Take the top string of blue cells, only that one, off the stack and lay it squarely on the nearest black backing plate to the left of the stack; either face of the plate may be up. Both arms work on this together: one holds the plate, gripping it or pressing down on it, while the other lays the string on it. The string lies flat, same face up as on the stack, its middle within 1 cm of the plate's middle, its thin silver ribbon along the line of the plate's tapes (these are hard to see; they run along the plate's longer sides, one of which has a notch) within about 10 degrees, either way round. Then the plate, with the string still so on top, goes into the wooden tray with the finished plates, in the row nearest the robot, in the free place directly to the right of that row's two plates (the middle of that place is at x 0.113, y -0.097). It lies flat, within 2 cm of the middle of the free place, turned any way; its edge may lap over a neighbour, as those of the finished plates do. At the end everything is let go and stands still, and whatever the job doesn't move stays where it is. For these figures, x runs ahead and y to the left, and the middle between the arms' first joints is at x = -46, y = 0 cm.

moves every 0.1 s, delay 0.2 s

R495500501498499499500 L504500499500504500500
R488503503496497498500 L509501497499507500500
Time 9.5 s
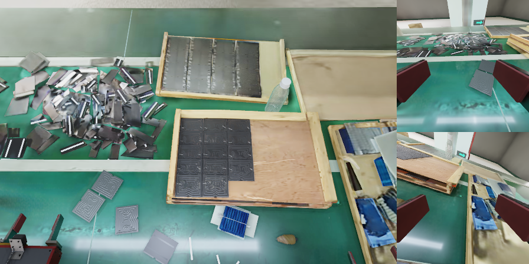C565 R605672248499537593595472512092e626653104 L396670268500536593600503499092e392664123

R486502504495496498500 L511502497499508501500
R485502504495496498500 L512501497500509501500
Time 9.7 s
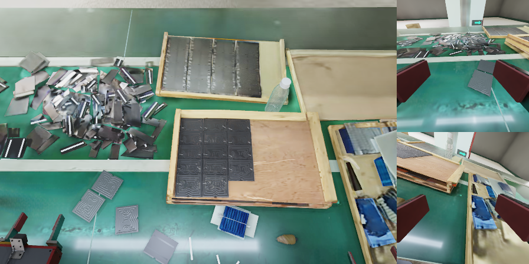C565 R603672249498540592595471515092e626653106 L397670268505536593600503494092e388663123

R485502505495496498500 L512501496500510500500
R485502504495496498500 L511501496499509500500
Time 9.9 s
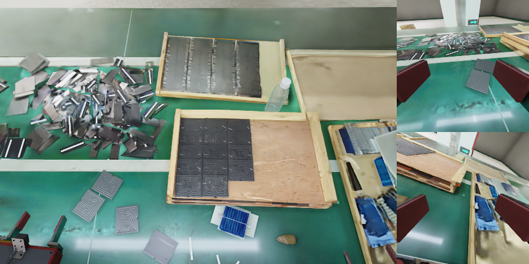C565 R601672249497543590594470517092e627654108 L398670268509536593599503489092e383662123

R485502504495496498500 L511501497499508501500
R485502504495496498500 L512501497499509501500
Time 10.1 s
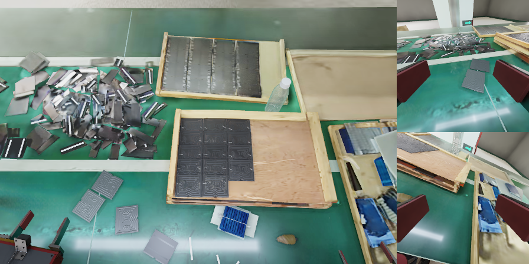C565 R599672250495546589593469521092e627656111 L401670268516536592598503482092e376661124

R484502504495496498500 L512501496499510501500
R485501504496497498500 L511501496499509500500
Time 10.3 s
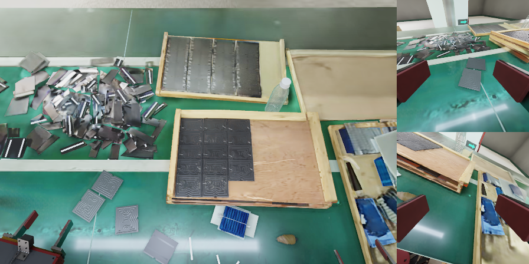C565 R596672251494549587591468525092e627657115 L403671267521537590597504476092e369659125

R485501504496497498500 L511502496500508500500
R484502504495496498500 L513502496500509501500
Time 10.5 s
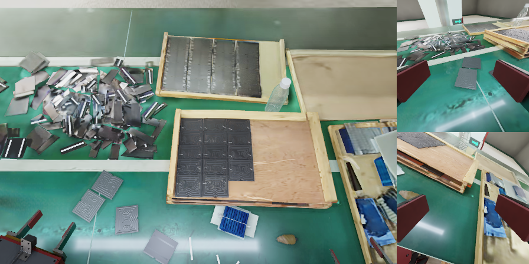C565 R593673251492553585590467528092e626659119 L406671267528538588595504469092e363656127

R484502504494496498500 L513502496499510501500
R485502504495496498500 L511501497499509500500
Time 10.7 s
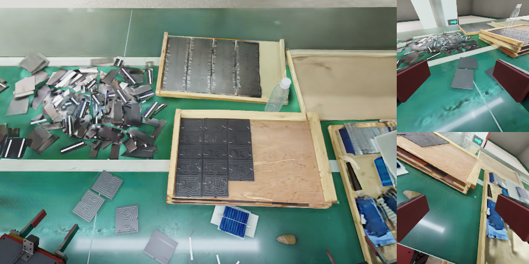C565 R590673252491556582588466532092e625661124 L409671266535538586592505461092e355653129

R485501504496496498500 L511501497499508500500
R484502504495496498500 L512502496499509501500
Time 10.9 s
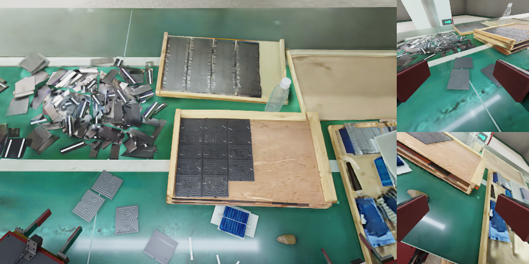C565 R587673253490560580587466536092e624662129 L411671266541538583589504455092e349650133

R484502504495496498500 L512502496499510501500
R485501504495496498500 L511502496499509500500
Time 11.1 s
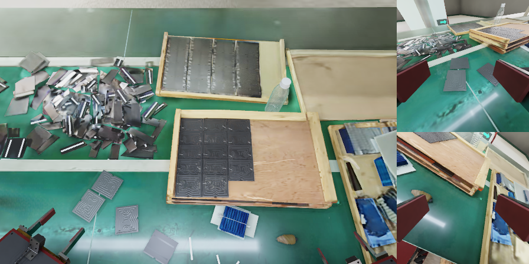C565 R585673253490562578586466539092e623663132 L413672266544539581587505450092e345648135

R484502504495496498495 L512502496500509500500
R484502504495496498495 L513502496500509501500
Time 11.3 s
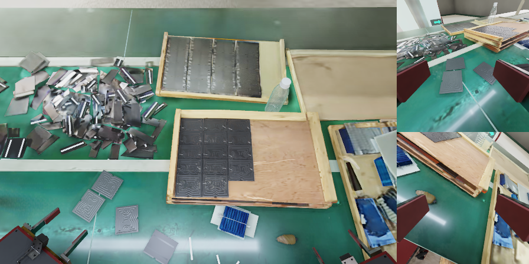C565 R582673254489565575584465542092e621664137 L416672265550539577583505444092e340644139

R483501504495496498500 L512502496499509501500
R485501504495496498500 L511502496499509500500
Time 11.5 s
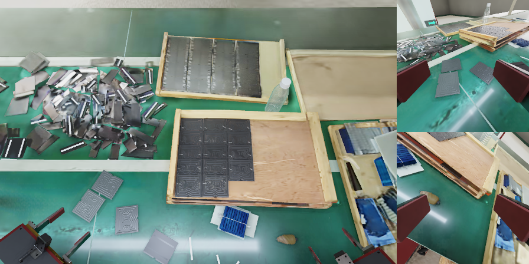C565 R579674255487568572582466547088e618665143 L419672265556539573578505438092e334640145

R485501504495496498500 L512502496499509500500
R484501504495495498500 L512502496499509501500
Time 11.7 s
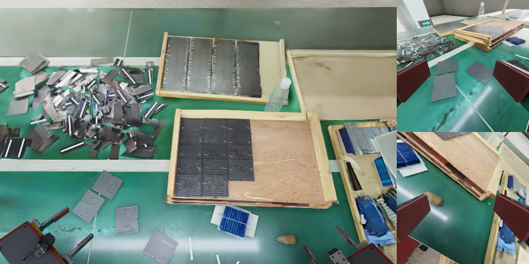C565 R576674255487571569580466550088e616666148 L421673264561540569573505432092e330636150

R483502504495495498500 L512502496499510501500
R484502504496496498500 L511502496499509501500
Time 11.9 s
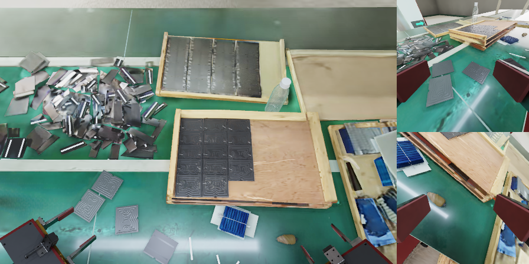C565 R574674256487573567578467553088e615666151 L423673264564540566570505429092e327633154

R484501504496496498500 L511502496500509501495
R484501503495496498500 L512502496500509500495
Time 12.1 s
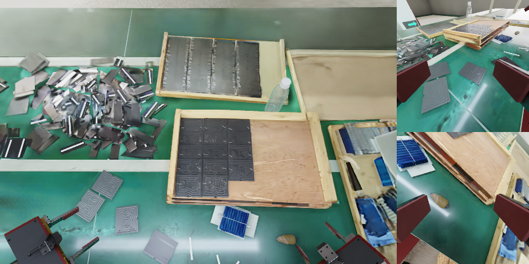C565 R571675257486576563576467557088e612666157 L426673264569541560564505423092e323627162

R484501504494496498500 L512502496499509500500
R485502504495496498500 L512501496499509501500
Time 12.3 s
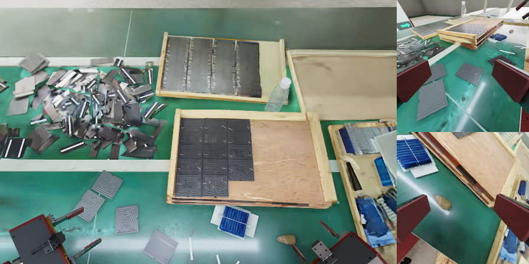C565 R568675257485579560574468560088e610666161 L429674263573541555558505419088e321622168

R484501503496496498500 L511501496499509501500
R484502503495495497500 L512502496499509500500
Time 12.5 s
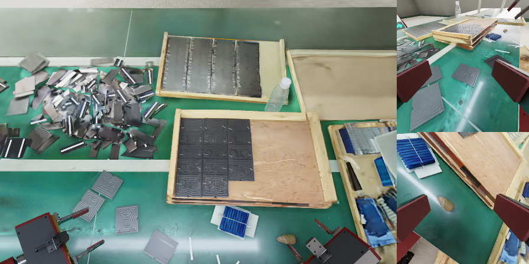C565 R565675258485581557572469563088e608666166 L431674263576542550552505415088e320617175

R484502504495495497500 L512502497500510500500
R484501504495496498500 L511501497500509501500
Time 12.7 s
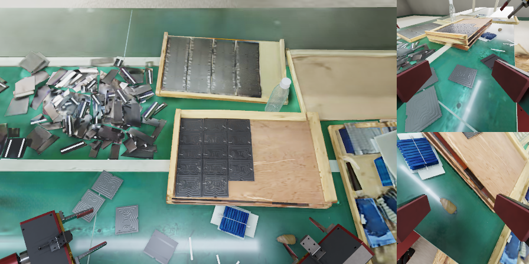C565 R562676259486584553569470566088e606665170 L434675262579542544546505412088e320612183

R484501503495496498495 L511501497500509501500
R484502503495496498495 L513504494501511501500
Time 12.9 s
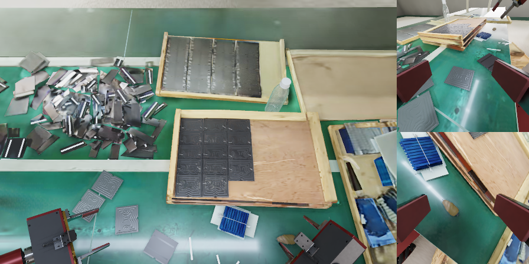C565 R560676260486586549567471569088e603664174 L435675263582542539541504409088e321609188

R484502503495495498500 L513504494501511501500
R485501503495495498500 L512502495500509501500
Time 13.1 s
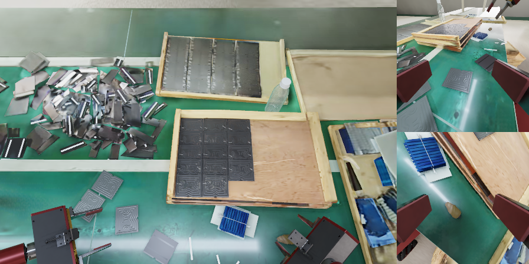C565 R557677260486588546564473572084e601663178 L438676261584543532534504406088e322609191

R485502503495496497500 L511504495500509501500
R484502503495496497500 L512504495500509500500
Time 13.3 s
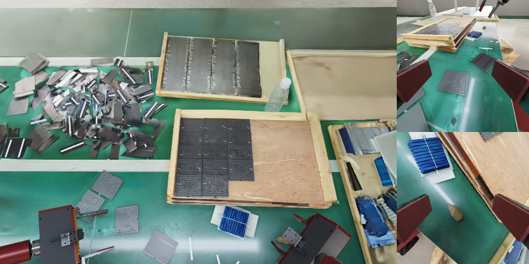C565 R554677261486590542562475574084e599662181 L440676261586544526527504404088e324610193

R484502503495495498500 L513504495499510500500
R485502503496496498500 L512504495499509501500
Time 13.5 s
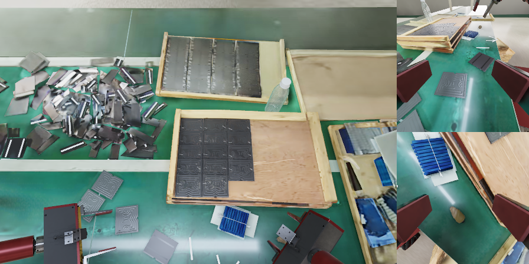C565 R551678261487592538559476577084e596661185 L442677260588544521521505402088e326611196

R485502503496496498500 L511503496500509501500
R484502503495495497500 L512504495499509500500
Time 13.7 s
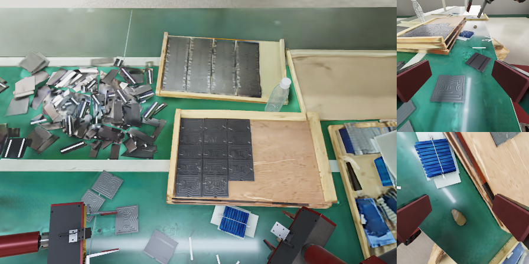C565 R549678262487593535557478579084e594659188 L445678260588544514514504401088e328612199

R484503503495495497500 L512505495499509500500e515512509
R485502503495496498500 L511504495500509501500e515514507
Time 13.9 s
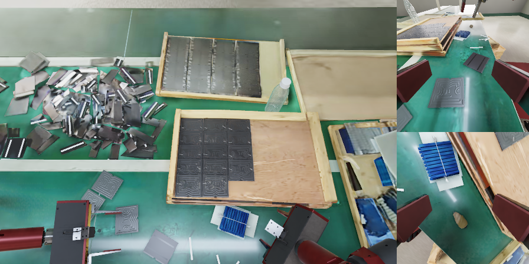C565 R547679263488594532555479581084e592658190 L446678260589545509509504400088e330613201

R486502502495496498500 L512505495500509501495
R485503502495495497500 L512506495499510500495
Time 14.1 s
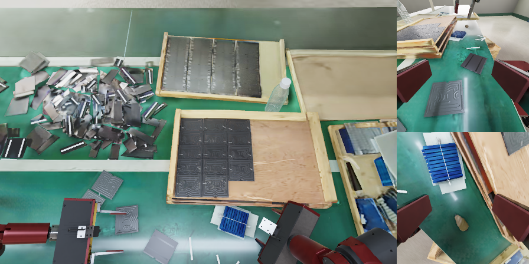C565 R543680264489596527552482584084e589656193 L449679259589545502500504400088e334616204

R485503503495495497500 L512505495499510500500
R486502503496496498500 L511505495499508500500e518515506
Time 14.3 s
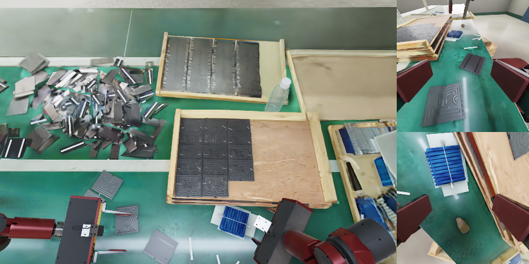C565 R541681264490596524549484585084e588655196 L451680259589545497495503400085e337617206

R486503502495496498500 L511505495499508501500e519518504
R486504502495496497500 L511507494500509501500
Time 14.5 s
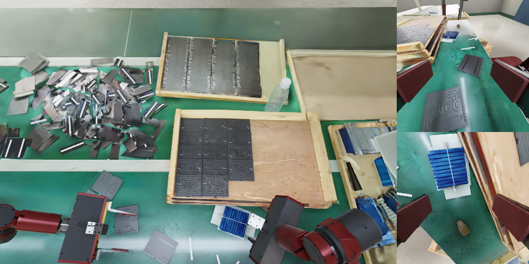C565 R539681265491597521547486587084e585653198 L453680259589545491488503401084e341618209

R487503502496496497500 L510506495500509500500
R488503502496496498500 L509505495499507500500
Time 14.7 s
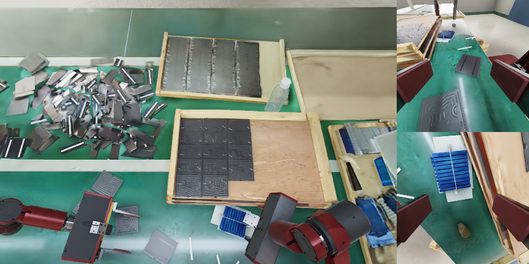C565 R536683265493598516544489589084e583651201 L456682257587546483480502402084e346622211

R490502501497497499500 L508504496499506500500e517515501
R491502501497497499495 L507504496499506501500e518518498
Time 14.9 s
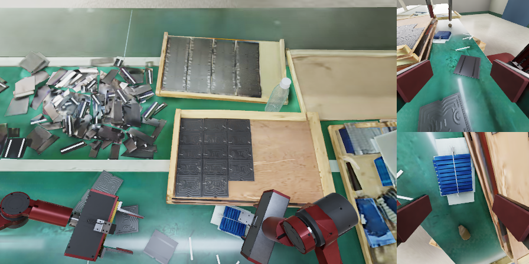C565 R534683266494599513541491591084e581649203 L457682257586546479475502403084e350623213

R491503501497497498495 L507505495500505501500
R491502501498497498500 L506506495500505500500
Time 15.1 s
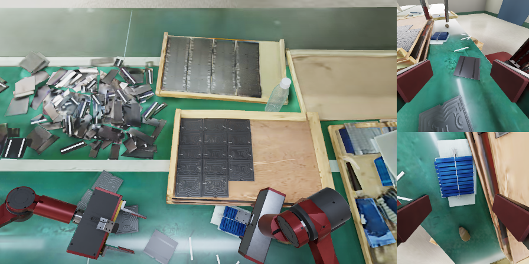C565 R533684266495599511540492591081e579648204 L458683257585546475471502404084e353626214

R492502501498497499500 L505505496499505500500
R493502501497498499500 L506504496499504500500e515512499
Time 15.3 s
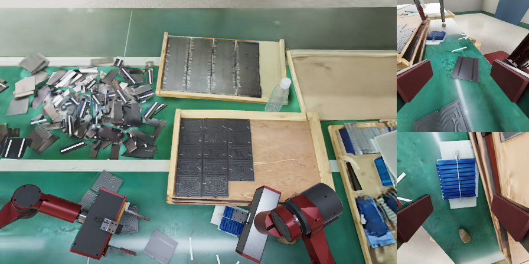C565 R531685266496600509538493592080e578647205 L459684256584546472467502405084e356627215

R494502500498498499500 L505504497500503500500e515514497
R494501500498498499500 L504505496500503501500
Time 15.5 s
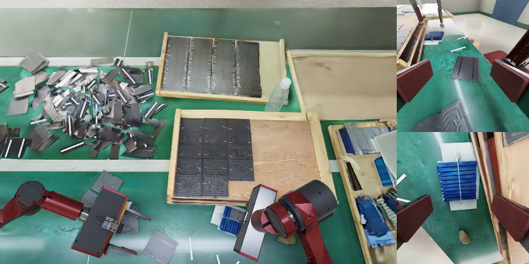C565 R530685267496600508537494593080e577646206 L460684257583546470465502406084e358627216

R494502500 L503504496499503501500
R494501500499498499500 L503503497499503500500
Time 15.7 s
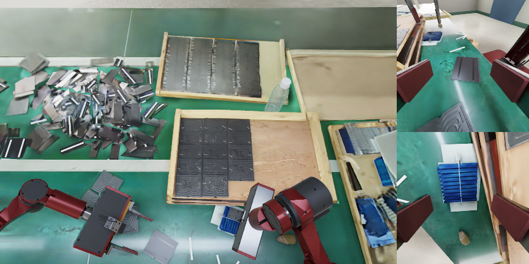C565 R529686267497600506537495593080e576645207 L461685256583546468463502407084e361630215

R495501500 L503503497500503500500e510507499
R496500500499498499500 L503503497e509508498
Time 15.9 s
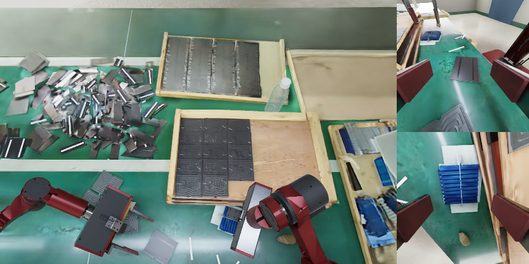C565 R528686267497600505536496593080e575644208 L461685256582546466461501408084e363630216

R496501500 L503503497500502500500
R496501500498498499500 L503504496
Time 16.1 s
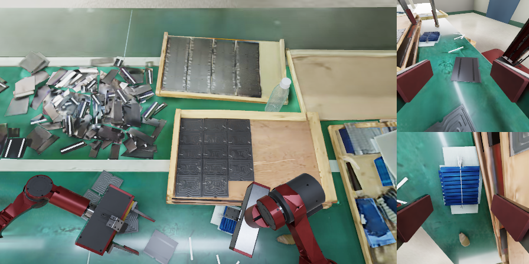C565 R528687267498600504535497594080e575644208 L462685257581546465459502409084e365631217

R496501499 L503504497499502501500
R495501500 L502504497499503501500
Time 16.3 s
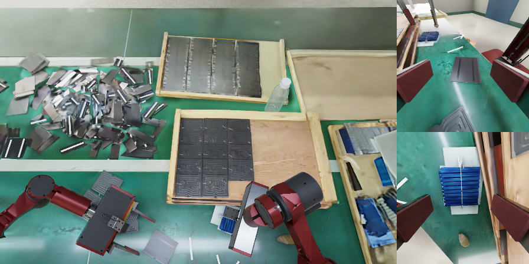C565 R527687267498600503534498594080e574643209 L462686256581546464459501409084e366631217

R495501500499499499500 L502503497
R496501500498498499500 L502503497500502500500
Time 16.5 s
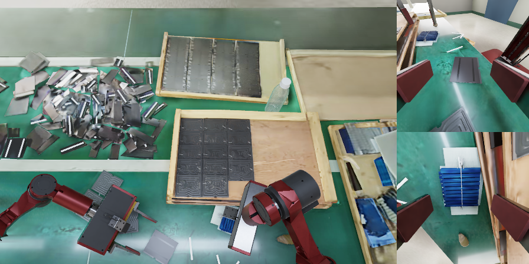C565 R527687267499600503534498594080e574642209 L463686256580546462457501410084e367631218

R496501500 L502504497
R496501500 L503504497500502501500
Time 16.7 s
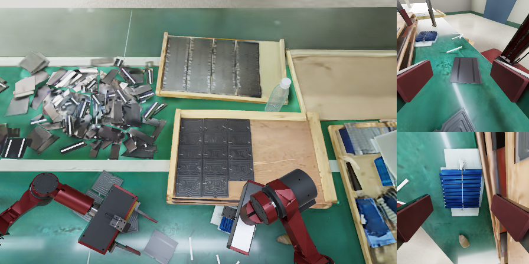C565 R526688267499600501533499594080e573642210 L463687256580546461456501410084e368631219

R496501499499498499500 L503503497500503501500e510504501
R497501499 L502502498e508505499
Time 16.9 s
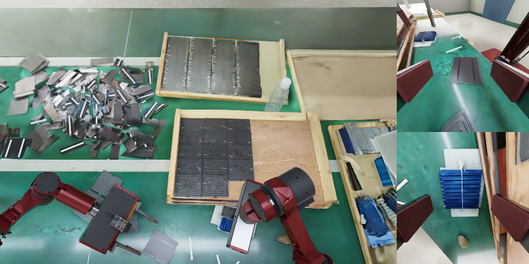C565 R526688268499600501533499594080e573641210 L463687256579546460455501411084e370631219

R497500500 L501502498
R498499500 L500503497
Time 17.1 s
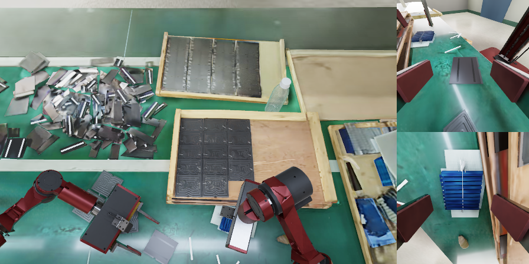C565 R526688268500600500532500595080e572641210 L464687256578547459453501412084e371631220

R498499499 L500503497
R498499499 L500502497
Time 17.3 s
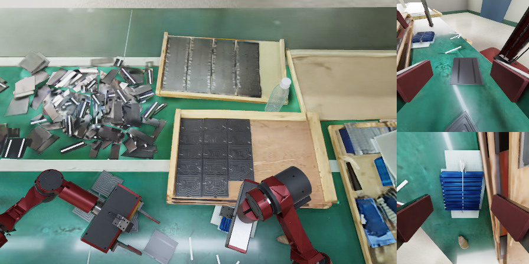C565 R525688268500600500532500595080e572641210 L464687256578547459453501412084e372631220

hold
hold
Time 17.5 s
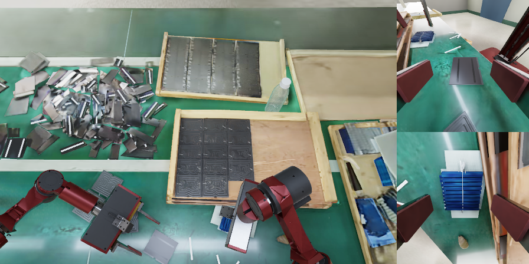C565 R525688268500600501532500595080e572641210 L464687255578547458453501412084e372631219

hold
hold
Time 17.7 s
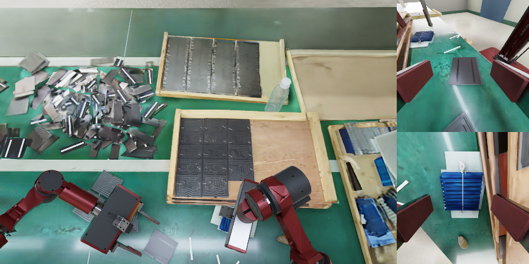C565 R525688268500600501531499595080e572641210 L464687255578547458452501412084e372632219

hold
R500501500 L500502499
R500503500 L500504499
R500504501 L500504499
R500503501 L500504498
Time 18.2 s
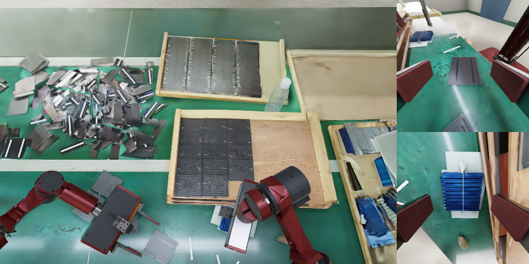C565 R525688268500600500531500595080e572641210 L464688255578547458452501412084e372632219

R500503500 L500503498
R500503500 L500503498
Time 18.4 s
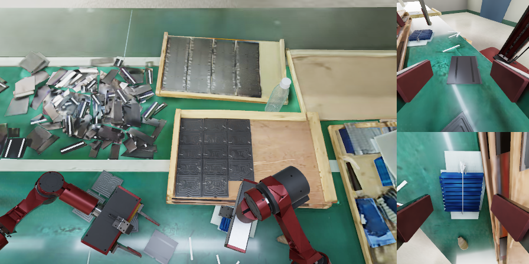C565 R525689268500600500531500595080e572641210 L464689254578547458453500412084e372632219

R500503501501501500495 L500504498
R500504501501501500495 L500504499
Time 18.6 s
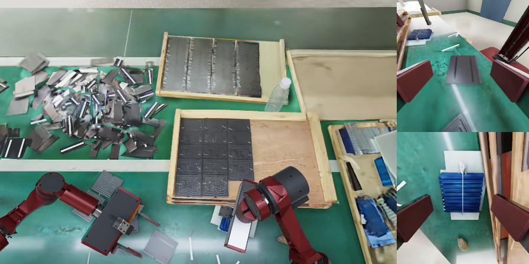C565 R525690268500600500531500595080e572641210 L464689254578547458453500412084e372632219

R500504500 L500504499
R500503500 L500504499
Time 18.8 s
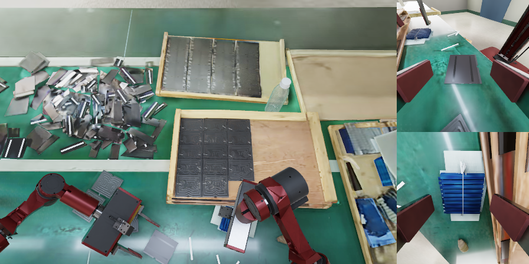C565 R525691268500600501531499595076e572641210 L464690254578547458453500412084e372633218

R500503501 L500504499
R500503501 L500503499
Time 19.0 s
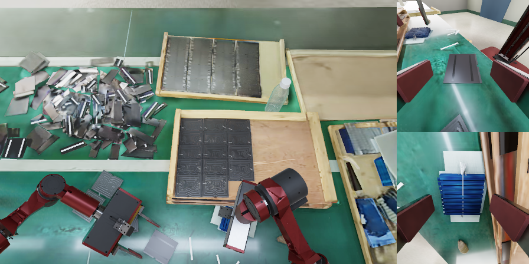C565 R524691268500600501531499595076e572641210 L464691253578547458452500412084e372633218

R500503500 L500504499
R500503500 L500504500
